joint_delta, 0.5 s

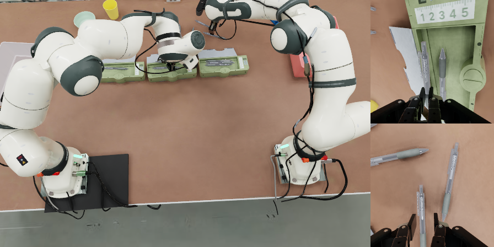R joints 16 57 11 -69 -11 128 -36, 699 -206 34, 5 2 -100, 91 -42 3, 32. L joints -53 43 -3 -90 39 119 10, 485 56 73, 35 39 -85, -93 6 -36, 10. Camera -247 -3 1105, 35 -2 -94, -5 -100 0

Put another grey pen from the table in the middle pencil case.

R500500500500500500500499 L483481501457481485416490
